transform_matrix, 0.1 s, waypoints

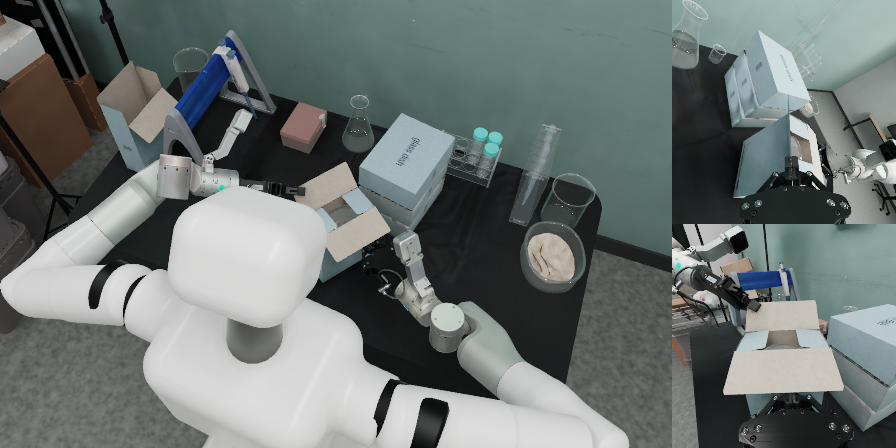R 388 -8 161, 51 85 -15, 86 -52 -1, 0. L 412 151 223, 53 -76 -38, -37 -60 71, 1. Camera -250 -233 1255, 50 23 -83, 42 -91 0
right matrix: 0.083 0.857 0.509 0.388 0.122 -0.516 0.848 -0.008 0.989 -0.008 -0.147 0.161; gripper: 0.000
left matrix: 0.768 -0.367 0.526 0.412 0.234 -0.603 -0.763 0.151 0.597 0.708 -0.377 0.223; gripper: 0.001

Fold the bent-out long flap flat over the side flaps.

right matrix: 0.073 0.858 0.509 0.387 0.121 -0.514 0.849 -0.014 0.990 0.000 -0.141 0.192
left matrix: 0.765 -0.360 0.534 0.412 0.243 -0.607 -0.757 0.151 0.596 0.709 -0.377 0.223; gripper: 0.000
